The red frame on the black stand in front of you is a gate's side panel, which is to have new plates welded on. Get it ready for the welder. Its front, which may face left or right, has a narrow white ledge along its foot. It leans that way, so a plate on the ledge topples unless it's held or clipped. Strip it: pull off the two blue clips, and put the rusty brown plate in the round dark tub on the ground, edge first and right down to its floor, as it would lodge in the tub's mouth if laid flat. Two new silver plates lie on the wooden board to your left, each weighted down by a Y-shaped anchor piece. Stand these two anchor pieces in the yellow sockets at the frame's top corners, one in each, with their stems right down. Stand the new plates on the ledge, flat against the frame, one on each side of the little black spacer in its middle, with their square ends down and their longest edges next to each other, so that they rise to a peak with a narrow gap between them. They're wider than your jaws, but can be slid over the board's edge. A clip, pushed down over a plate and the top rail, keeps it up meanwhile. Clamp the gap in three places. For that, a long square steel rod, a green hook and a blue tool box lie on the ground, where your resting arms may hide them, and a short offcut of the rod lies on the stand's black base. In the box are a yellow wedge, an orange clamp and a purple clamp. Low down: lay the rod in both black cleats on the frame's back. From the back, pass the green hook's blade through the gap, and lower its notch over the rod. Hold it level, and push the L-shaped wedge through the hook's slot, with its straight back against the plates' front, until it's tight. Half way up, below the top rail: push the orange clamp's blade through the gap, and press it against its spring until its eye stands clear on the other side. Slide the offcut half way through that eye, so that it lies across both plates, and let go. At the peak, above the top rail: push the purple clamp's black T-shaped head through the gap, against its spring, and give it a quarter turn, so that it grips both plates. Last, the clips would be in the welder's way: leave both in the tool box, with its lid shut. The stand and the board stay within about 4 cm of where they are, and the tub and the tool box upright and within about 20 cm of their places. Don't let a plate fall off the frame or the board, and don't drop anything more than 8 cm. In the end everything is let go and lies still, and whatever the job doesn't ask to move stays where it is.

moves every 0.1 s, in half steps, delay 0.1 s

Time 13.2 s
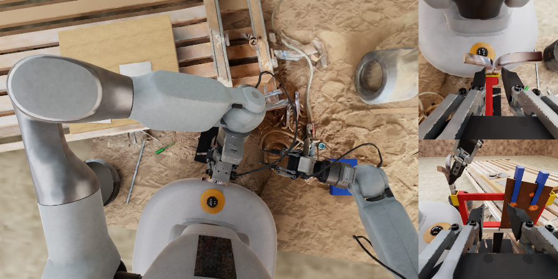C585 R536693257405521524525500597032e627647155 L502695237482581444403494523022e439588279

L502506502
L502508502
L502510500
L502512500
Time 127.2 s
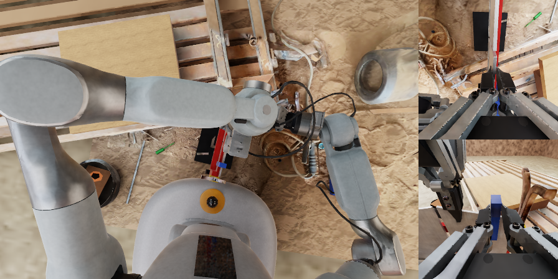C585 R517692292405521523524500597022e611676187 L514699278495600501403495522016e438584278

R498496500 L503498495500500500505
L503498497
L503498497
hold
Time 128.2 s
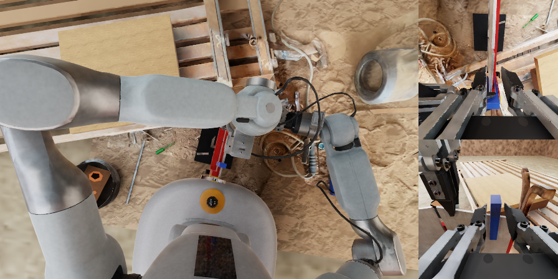C585 R517691292405521523523500597025e612675186 L516691277495600502403495522021e436580276

R556492484500502498500 L475448497
R549498492 L484458503
R538514488497508495500 L467498501502500500500e474474483
R539528480494512489500 L442524496502500500500e457482482
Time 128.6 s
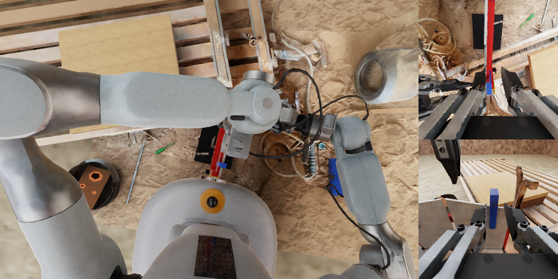C585 R525691290406523525526500597025e615672182 L511685277495600502403495522021e431576273

R548536477493514485500 L426530497504500499500
R531520483496508491500 L452522494
R531526481494510489500 L453522492
R541536479491516486500 L442526496502498500500
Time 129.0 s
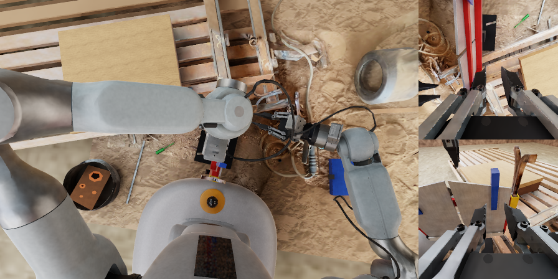C585 R533697286411532532535502594025e619666174 L500689277496600504403495522021e422575270

R546542474490516484500 L429532495e443504481
R529528482494510491500 L454522494
R531528481494510491500 L452520494502500500505
R542536479493516485500 L442524496504500499505
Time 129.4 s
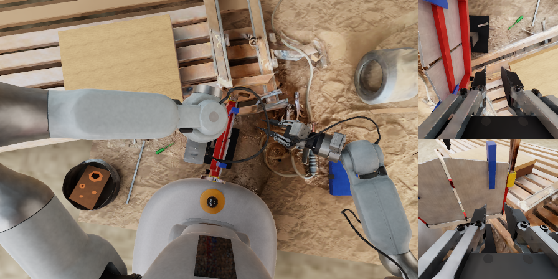C585 R540704283417541539544504590025e623660166 L489694276497600506402495521022e412576267

R548542474490516484500 L430530490
R528526480494510489500 L456520493500498500500
R529528482494510489505 L454520494502498498500
R538534478491514486505 L442526498
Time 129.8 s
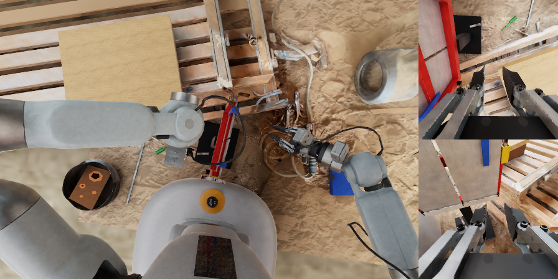C585 R548711279426551544553504584026e625653159 L478699276497600508402496521025e402579263

R546542474490516484500 L430532490500498500500
R529526482494510491500 L456522493
R530528479494510489500 L455522491502500500500
R542536479493516485500 L443526494
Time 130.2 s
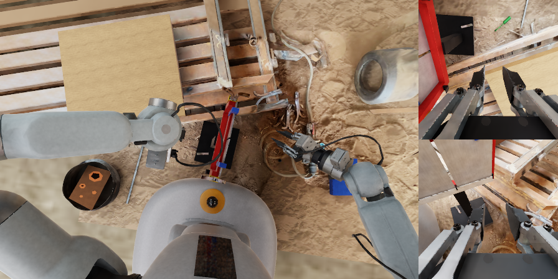C585 R556717275436560548562503578030e626647154 L467704276497599510402495520025e392583257

R545542472490516484500e498480470 L432532488500498498500
R528528480494510489500 L458520493
R529526484494512491500 L459524488501498496500
R544538478491516486500 L450532488505500495500
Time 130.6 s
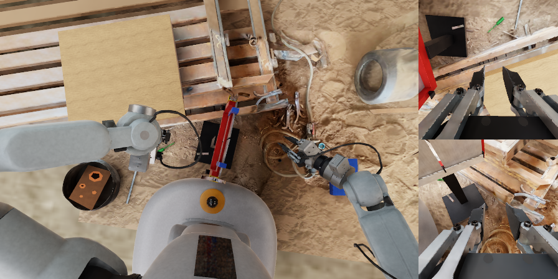C585 R564724271447568551570501571030e626644150 L456709275499599512402497520025e381589248

R548544474490516484500 L442540478503498493500
R548542474490518484500 L449542472502498491500
R549544471490518484500 L451546470504496489500
R546540474490516484500e502486491 L456544468503496487500
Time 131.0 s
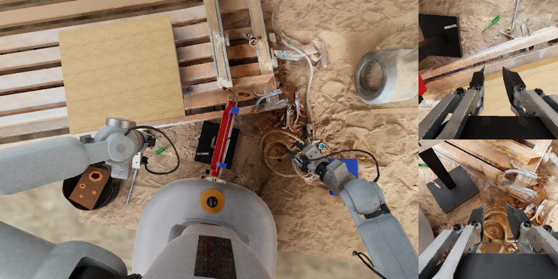C585 R574734266463577552579497561030e625643146 L444717271505599516402502519025e368600231

R546542474490518484505e503484497 L461546463503496485500
R547544472490518484505 L467550462506496482500
R542544468488516484500 L471550459504496483500
R543542472488516484500 L477552458504496481500
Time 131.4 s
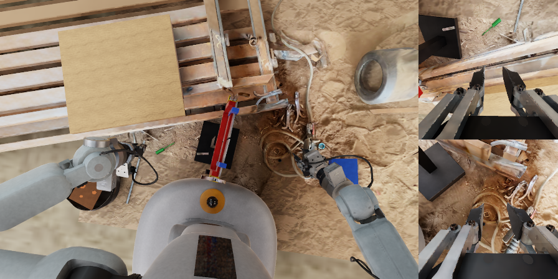C585 R585743260480585549586491550034e625641145 L437727264516597520402513518025e360616202

R544540476491516486500e506496509 L477556458508496478500
R546540478493518485500e509492514 L475558452506494478500e516510384
R531528483494510489500 L481538467501494487500e502472463
R529528482492510490500 L476540472502496491500
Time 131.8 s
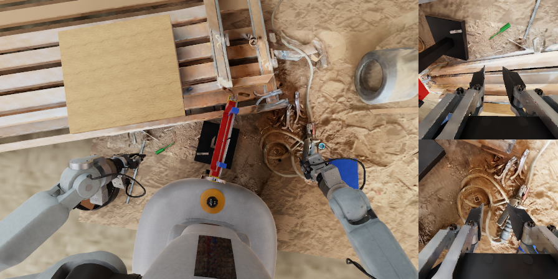C585 R592750256493589546590485542034e625642146 L434736257529592525405526517025e361625177

R545536480491516486500e503506514 L479550468507498486500
R548544475491518486500e503508516 L471566451505496487500
R533528483494508489500 L478544466501498494500e500486492
R531528483494510489500 L477544470500498498500e496488511
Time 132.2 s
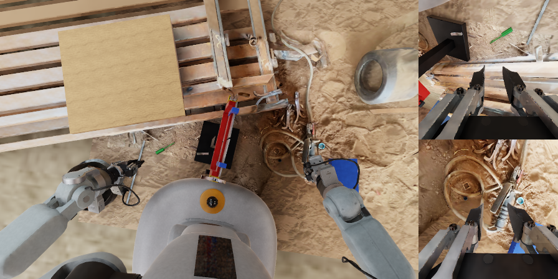C585 R600756252506591541592479534034e625644148 L431746251537588530407533517025e362623172

R544536478493516485500e513500532 L478554472505500497500
R549544473490518484500 L468570456503500497500
R554544474488516482506 L466570466502500502500
R552546475488518484506e512508545 L466570473502500508500
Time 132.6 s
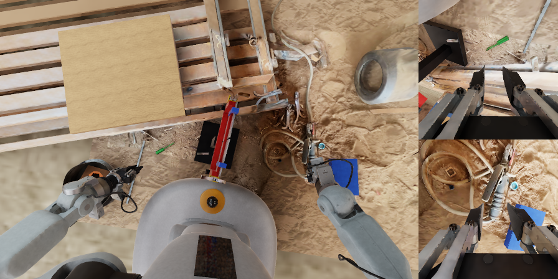C585 R609764247520592533593471523036e626646154 L427757246538586534408534519025e361624174

R554544476490516482500 L468566474504502509500
R554542476490516482500 L466568476503502514500
R551544473490518484500 L465570479500500520500
R554542474490518484500 L468568486503502522500
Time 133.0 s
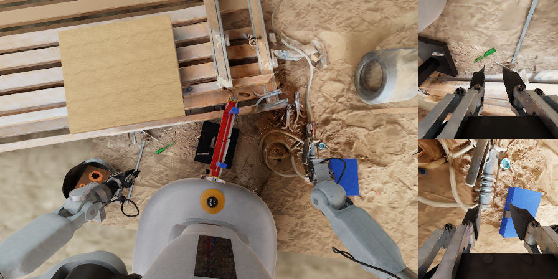C585 R619773242536591523591461514040e627650161 L420770242530588536405523521025e363631174

R531528483494510491500e502510530 L483540489500502510500
R534526487494510489500 L479542488499500513500
R549532479492516483500 L472558492503502522500
R548540475491516486500 L472564483501502524500
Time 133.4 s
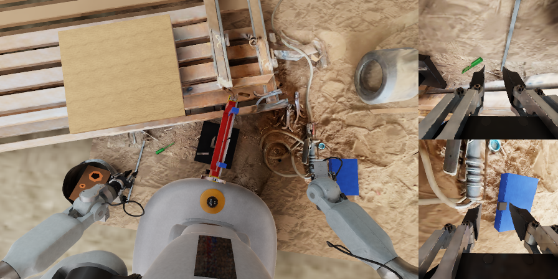C585 R627779238545588514588453507040e626654166 L415780241519591538403510524025e365639172

R533528483494510491500e496514528 L481544488499500515500
R532520489496510491500 L484534493501500512500
R530520487496510489500 L480536494501502514500
R528520486494508491500 L487534488500500510500e510526500
